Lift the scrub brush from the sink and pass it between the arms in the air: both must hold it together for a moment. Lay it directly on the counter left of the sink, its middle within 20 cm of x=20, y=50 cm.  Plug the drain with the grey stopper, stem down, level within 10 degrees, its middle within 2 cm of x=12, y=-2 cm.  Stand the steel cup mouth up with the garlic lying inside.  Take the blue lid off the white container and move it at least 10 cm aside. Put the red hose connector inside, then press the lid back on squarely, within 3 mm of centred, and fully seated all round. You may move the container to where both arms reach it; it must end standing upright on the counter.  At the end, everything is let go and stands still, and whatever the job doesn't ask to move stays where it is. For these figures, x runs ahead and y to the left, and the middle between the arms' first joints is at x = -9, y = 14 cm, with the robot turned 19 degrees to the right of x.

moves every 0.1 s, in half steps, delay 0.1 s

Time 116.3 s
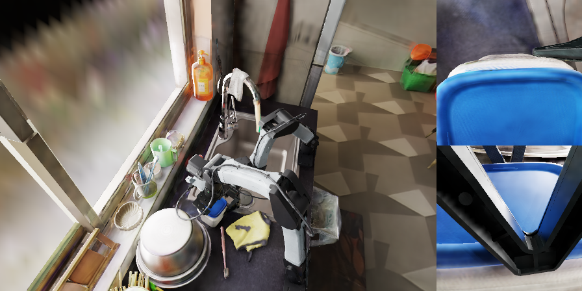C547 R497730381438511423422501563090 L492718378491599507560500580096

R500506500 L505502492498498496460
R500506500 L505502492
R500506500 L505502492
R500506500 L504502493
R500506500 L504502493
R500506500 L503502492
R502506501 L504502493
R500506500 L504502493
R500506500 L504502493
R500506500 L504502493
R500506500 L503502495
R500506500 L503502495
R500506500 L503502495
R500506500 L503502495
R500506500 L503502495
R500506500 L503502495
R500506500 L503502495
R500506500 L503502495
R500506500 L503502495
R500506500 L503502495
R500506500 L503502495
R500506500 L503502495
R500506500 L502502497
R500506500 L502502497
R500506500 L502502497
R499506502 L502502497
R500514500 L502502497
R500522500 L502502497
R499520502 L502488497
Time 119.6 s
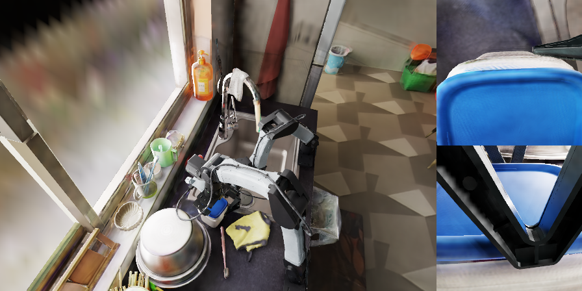C547 R498730379439510421421500561089 L494718377496600504558499582096

R495522508505504496490 L495440504505506508490
R492522512505506496490 L491436506506506509490
R491520511505506496490 L489444514510508511490
R491520511505506496490 L483446527514508516490
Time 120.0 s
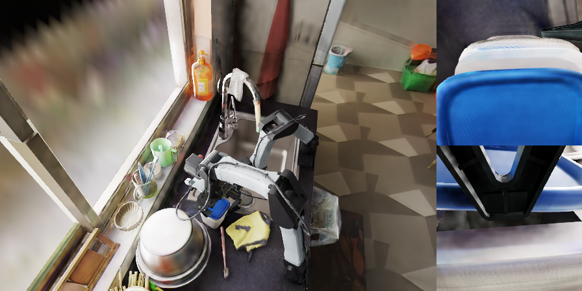C547 R498730379440510421420500561089 L495713373500600499556501583096

R490520512505506496490 L480452535515510517490
R491514511505506496490 L479460537517510518490
R491508511505506496490 L477464540519510519490
R490504512505506496490 L477470540519510519490
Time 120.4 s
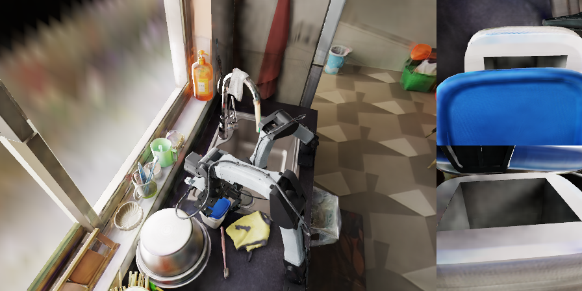C547 R498730379440510421420500561089 L496711372501600498556501583096

R490506512505506496490 L476470542519510519490
R491506511505506496490 L476470542519510519490
R491506511505506496490 L476470542519510519490
R491506511505506496490 L475470539519510519490
R490506512505506496490 L479474534518508516490
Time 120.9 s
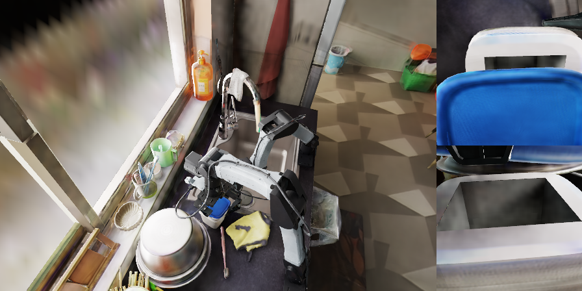C547 R498730379440510421420500561089 L494709374497600501557501582096

R490506512505506496490 L485482528514506511490
R491506511505506496490 L490492520508504505490
R491506511505506496490 L495502511
R492506512505506496490 L500504504
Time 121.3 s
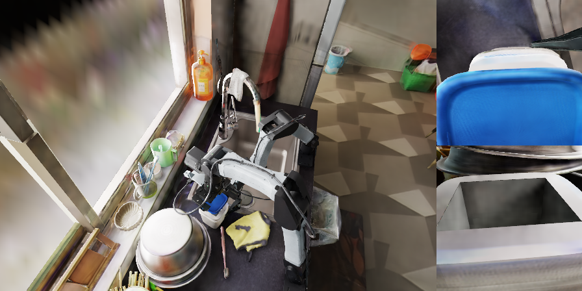C547 R498730379440510421420500561089 L492707376492600506559500581096

R491506513505506496490 L502506501
R490506512505506496490 L503506499
R491506511505506496490 L501506498
R491506511505506496490 L501506498
R490506512505506496490 L501506498
R490506512505506496490 L501506498
R491506511505506496490 L501506498
R491506511505506496490 L501506498
R490506512505506496490 L501506498
R490506512505506496490 L501506498
R491506511505506496490 L501504498
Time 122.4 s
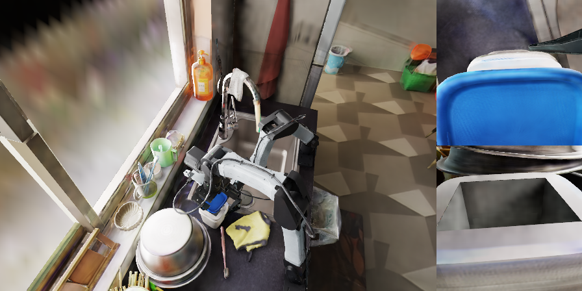C547 R498730379440510421420500561089 L492707377493600506559499581096

R491506511505506496490
R490506512505506496490
R490506512505506496490
R491506511505506496490 L518498476500486500490
R491506511505506496490 L536496452500474500490
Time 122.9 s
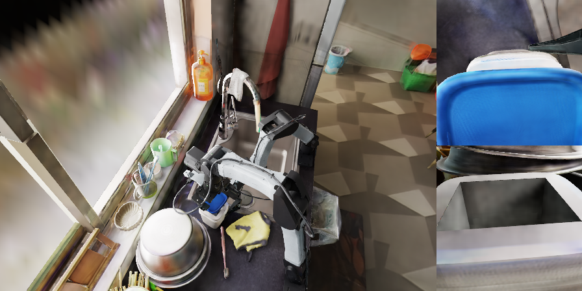C547 R498730379440510421420500561089 L494708376494600505558499582096

R491506511505506496490 L545494441500468500490
R491506511505506496490 L547480433504462505490
R491506511505506496490 L545474429506458506490
R491506511505506496490 L542482434504460505490
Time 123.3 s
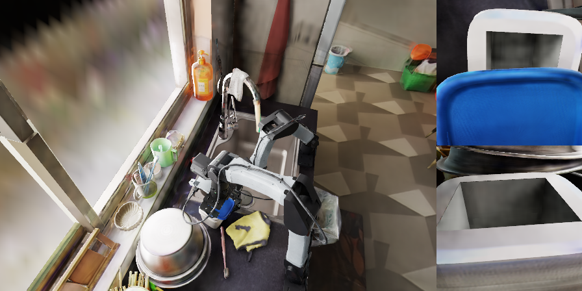C547 R498730379440510421420500561089 L501708367495600504546499589096

R490506512505506496490 L543486433504458505490
R490506512505506496490 L548490429502456504490
R491506511505506496490 L544492431502460501490
R491498511505506496490 L541498429502456504490
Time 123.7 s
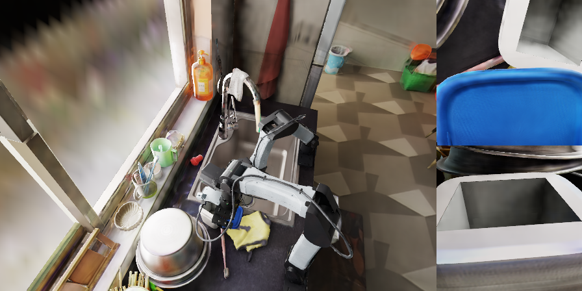C547 R498730379440510421420500561089 L508706358493600505528497596096

R491492511505506496490 L539508423501454503490
R491490511505506496490 L537514431499460502490
R491484511504506498490 L524524432498460503490
R492478509 L518536431498460503490
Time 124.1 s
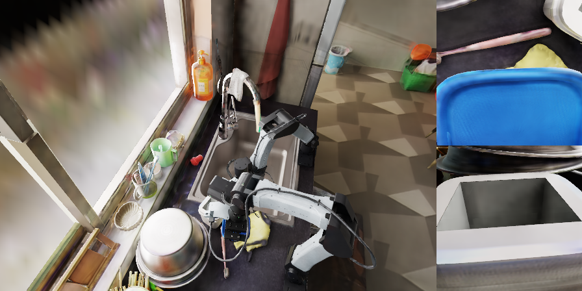C547 R498730379439512422421501561089 L514708346494600504506497600096

R492474509 L514542433498462503490
R493474507 L507546433497462505490
R493476507 L501548435497462508490
R494474506 L500550433496464510490
